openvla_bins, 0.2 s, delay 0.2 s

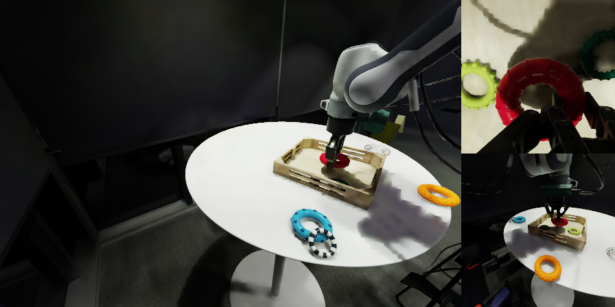R 346 30 634, 6 88 48, -65 40 -64, 29. Camera 403, -4 -88 -48

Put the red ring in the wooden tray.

128 132 131 127 128 128 1
